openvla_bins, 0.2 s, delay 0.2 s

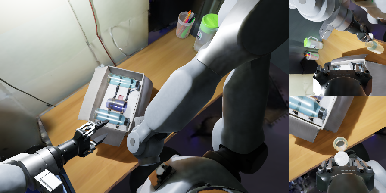R -2 238 682, 0 39 92, 99 -15 7, 44. L -134 112 528, 54 -26 80, -19 89 41, 57. Camera 963, 0 -39 -92

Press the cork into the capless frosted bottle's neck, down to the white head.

127 124 131 124 136 126 0 128 128 128 128 128 128 143
